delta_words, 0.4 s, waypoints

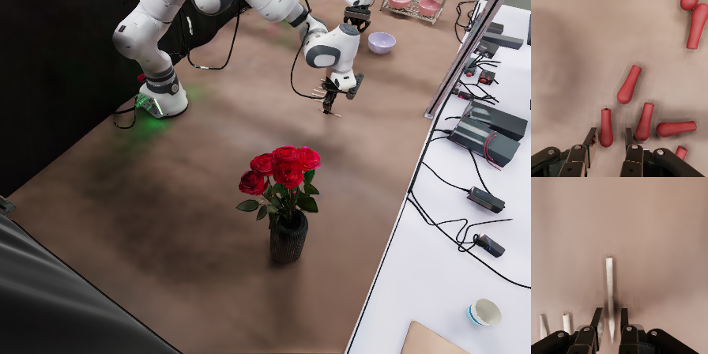R 262 846 925, -2 100 3, -45 1 -89, 21. L 466 851 1492, -2 100 0, -92 -1 38, 32. Camera 869, 0 83 56, 100 0 0

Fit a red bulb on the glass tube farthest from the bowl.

R right 10 down 12 near 3 tipnear 1 ccw 1 tipright 1 close 1 L right 4 down 6 near 4 tipright 1 close 1
